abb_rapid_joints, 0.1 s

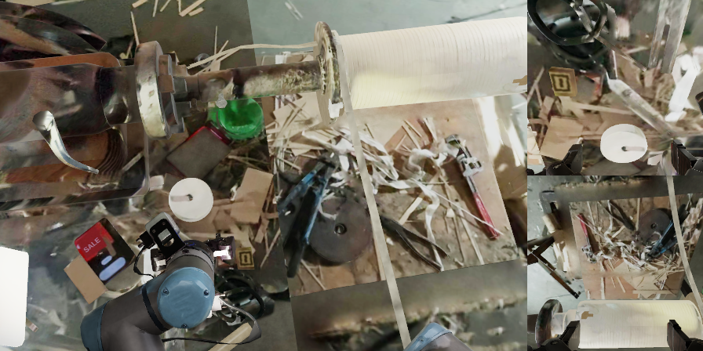R joints 44 -128 110 -94 -70 -41, 372 -463 442, 50 -1 -87, 2 100 0, 88. L joints 19 -93 134 -139 -63 -71, 378 102 126, 48 4 -87, -5 100 1, 88. Camera 123 -5 1153, 34 -4 -94, -11 -99 0
T_ROB_R: MoveAbsJ [43.8,-127.6,109.7,-94.1,-69.6,-40.6], vmax, fine, tool0;
T_ROB_R: g_MoveTo 87.6;
T_ROB_L: MoveAbsJ [19.4,-92.9,134.0,-139.2,-62.5,-71.1], vmax, fine, tool0;
T_ROB_L: g_MoveTo 87.6;

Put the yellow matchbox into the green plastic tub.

T_ROB_L: MoveAbsJ [16.0,-82.1,131.7,-146.2,-60.9,-75.6], vmax, fine, tool0;
